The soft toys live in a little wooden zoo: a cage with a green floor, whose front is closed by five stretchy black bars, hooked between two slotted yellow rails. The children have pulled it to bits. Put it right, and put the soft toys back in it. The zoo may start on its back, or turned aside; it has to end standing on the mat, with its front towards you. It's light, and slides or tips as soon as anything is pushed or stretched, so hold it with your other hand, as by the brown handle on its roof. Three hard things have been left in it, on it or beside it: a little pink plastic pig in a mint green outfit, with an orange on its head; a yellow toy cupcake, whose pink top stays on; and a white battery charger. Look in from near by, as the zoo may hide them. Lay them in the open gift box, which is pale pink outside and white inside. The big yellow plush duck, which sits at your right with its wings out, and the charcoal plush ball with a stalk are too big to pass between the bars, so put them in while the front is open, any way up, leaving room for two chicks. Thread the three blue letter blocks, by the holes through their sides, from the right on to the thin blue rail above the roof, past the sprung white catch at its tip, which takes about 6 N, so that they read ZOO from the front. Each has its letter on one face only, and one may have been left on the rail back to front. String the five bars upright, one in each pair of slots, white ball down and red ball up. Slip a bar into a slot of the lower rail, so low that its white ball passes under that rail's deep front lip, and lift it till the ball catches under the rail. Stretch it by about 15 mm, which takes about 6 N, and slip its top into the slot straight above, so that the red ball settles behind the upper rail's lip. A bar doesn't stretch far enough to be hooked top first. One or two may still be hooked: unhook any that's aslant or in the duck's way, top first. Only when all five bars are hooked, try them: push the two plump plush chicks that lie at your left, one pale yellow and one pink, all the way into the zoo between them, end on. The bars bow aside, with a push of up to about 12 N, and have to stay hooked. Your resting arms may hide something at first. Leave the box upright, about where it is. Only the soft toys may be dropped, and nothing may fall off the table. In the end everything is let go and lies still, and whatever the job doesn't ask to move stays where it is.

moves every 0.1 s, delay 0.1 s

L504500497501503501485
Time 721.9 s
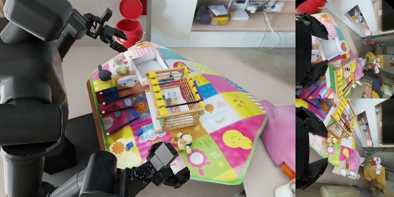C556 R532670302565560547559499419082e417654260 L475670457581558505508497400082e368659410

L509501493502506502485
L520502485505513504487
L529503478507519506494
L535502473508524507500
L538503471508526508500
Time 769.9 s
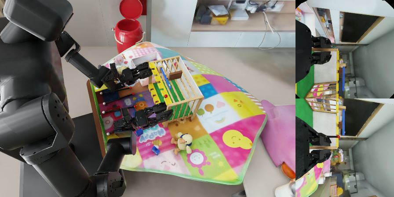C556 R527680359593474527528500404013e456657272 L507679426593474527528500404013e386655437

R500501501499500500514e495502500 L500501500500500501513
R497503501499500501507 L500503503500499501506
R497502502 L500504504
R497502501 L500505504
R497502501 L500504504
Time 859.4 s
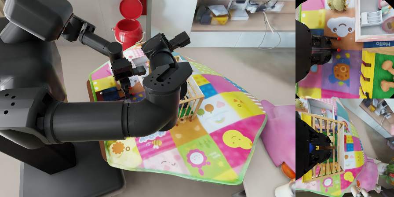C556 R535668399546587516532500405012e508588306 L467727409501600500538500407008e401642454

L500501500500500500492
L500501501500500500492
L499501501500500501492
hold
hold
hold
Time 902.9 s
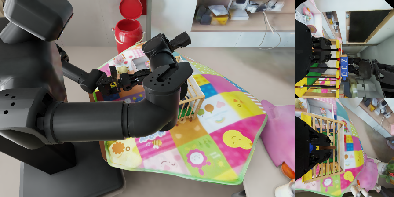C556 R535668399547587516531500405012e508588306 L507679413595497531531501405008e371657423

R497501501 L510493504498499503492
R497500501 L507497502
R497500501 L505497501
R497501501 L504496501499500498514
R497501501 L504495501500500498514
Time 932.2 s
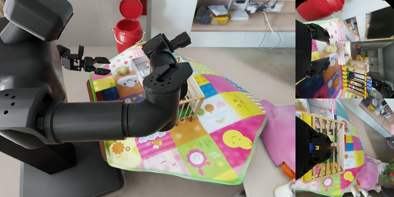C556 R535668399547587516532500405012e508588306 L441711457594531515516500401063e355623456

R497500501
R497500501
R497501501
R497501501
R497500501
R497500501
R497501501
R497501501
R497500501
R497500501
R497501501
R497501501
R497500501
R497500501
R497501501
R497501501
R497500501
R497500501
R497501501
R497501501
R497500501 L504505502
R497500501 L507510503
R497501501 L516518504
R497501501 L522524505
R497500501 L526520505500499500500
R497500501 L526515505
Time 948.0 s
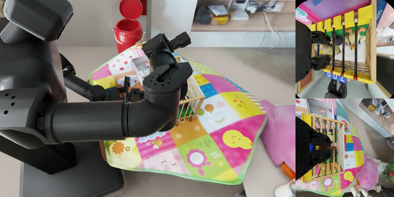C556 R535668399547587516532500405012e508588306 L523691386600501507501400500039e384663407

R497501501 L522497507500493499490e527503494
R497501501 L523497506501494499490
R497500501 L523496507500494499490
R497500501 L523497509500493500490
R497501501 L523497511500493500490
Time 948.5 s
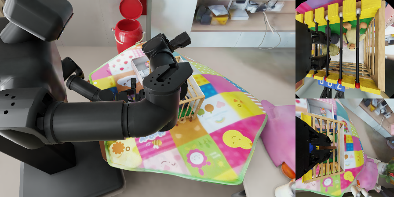C556 R535668399547587516532500405012e508588306 L534691389598501519501400501039e396664402

R497501501 L520497509501494499490e527498499
R497500501 L516498508501495499490e526497504
R497500501 L509497502501498499525
R497501501 L503497500500500500525
R497501501 L500500500500500500522
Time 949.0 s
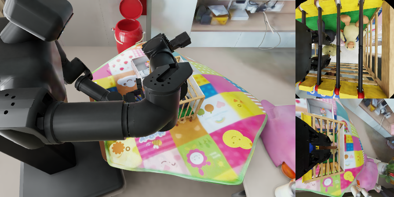C556 R535668399547587516532500405012e508588306 L541690392597501526500400501053e405664400

R497500501 L500499501500500500511
R497500501
R497501501
R497501501
R497500501
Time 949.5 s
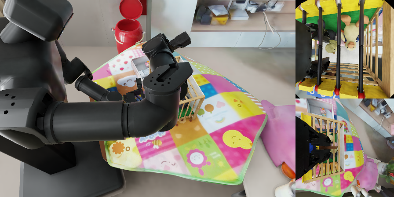C556 R535668399547587516532500405012e508588306 L541690392597501526501400501063e405664400

R497500501
R497501501 L493500498
R497501501 L486500497
R497500501 L474502493
R497500501 L467503491e478502508
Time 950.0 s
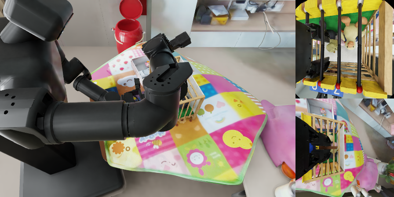C556 R535668399547587516532500405012e508588306 L536689391597500526500400500063e401664401

R497501501 L463504489e477501509
R497501501 L464502488
R497500501 L464501488
R497500501 L463502489
R497501501 L471502492
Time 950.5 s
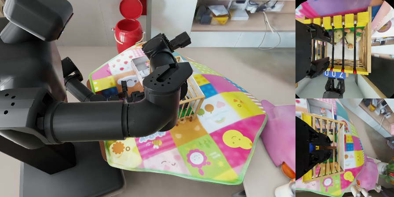C556 R535668399547587516532500405012e508588306 L518689386597500526500400500063e389664403

R497501501 L478503494
R497500501 L489500497
R497500501 L496501498e501500503
R497501501 Le504500504
R497501501
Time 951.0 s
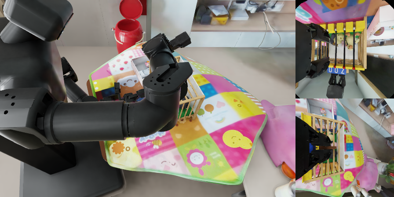C556 R535668399547587516532500405012e508588306 L512690385597501526501400501063e384664404

R497500501
R497500501
R497501501
R497501501
R497500501
R497500501
R497501501
R497501501
R497500501
R497500501
R497501501
R497501501
R497500501
R497500501
R497501501
R497501501
R497500501
R497500501
R497501501
R497501501
R497500501
R497500501500500500528 L493500498
R497501501500500500528 L487500497
R498500501500500500525 L474502492
R500498501500500500511 L465502490
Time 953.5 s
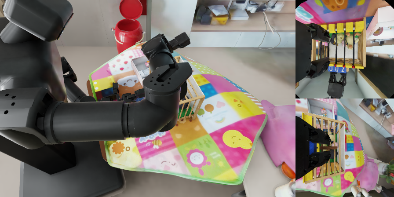C556 R535669399546587516532500405036e508588306 L508689384597500526500400500063e382663404

R496490500 L469503490
R492482499 L479503493
R485465497 L490501497
R479453495 L496501499
R482459498e498473494
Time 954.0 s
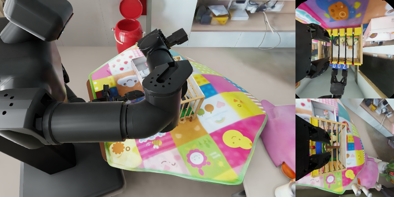C556 R528658396546588514531499405039e508584304 L498690381597501526500400501063e375662404

R488471500e497474497 Le506501505
R496485499 Le506501505
R500493500 L501499499
R501497500
R502497501
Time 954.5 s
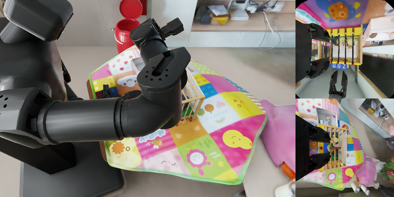C556 R525651396546587516532500405039e507577302 L498690381597501526501400500063e376662405

R502497501
R501497501
R501497501
R501497501
R501497501
R501497501
R501497501
R500497501
R500498501
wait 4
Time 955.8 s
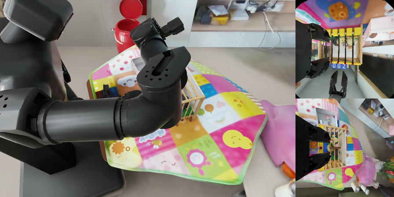C556 R525651396546587516532500405039e507577302 L498690381597501526501400500063e376662405

hold
hold
hold
hold
hold
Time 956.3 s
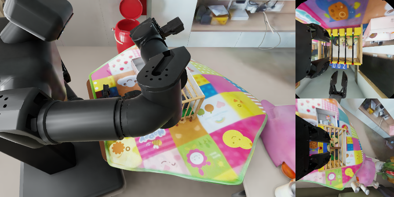C556 R525651396546587516532500405039e507577302 L498690381597501526501400500063e376662405

hold
hold
hold
hold
hold
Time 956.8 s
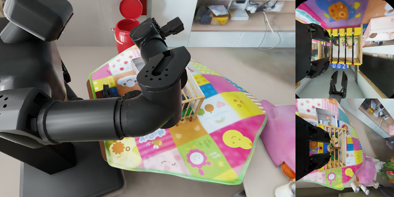C556 R525651396546587516532500405039e507577302 L498690381597501526501400500063e376662405

done
